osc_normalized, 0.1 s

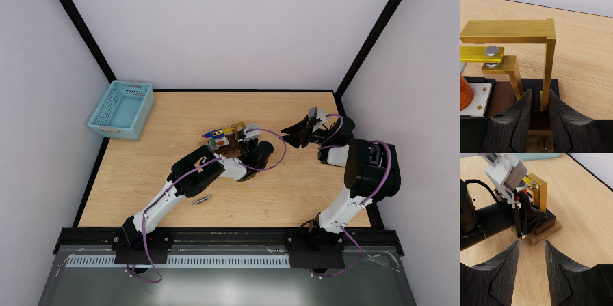R 362 -210 168, 30 95 1, 95 -30 -3, 30. L 426 -55 66, 94 32 -5, 33 -95 2, 19. Camera -119 -3 849, 50 0 -86, 0 -100 0

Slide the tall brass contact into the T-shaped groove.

[0.000, 0.000, 0.000, 0.000, 0.000, 0.000, 0.32, -0.037, -0.007, 0.009, 0.000, 0.000, 0.000, 0.55]
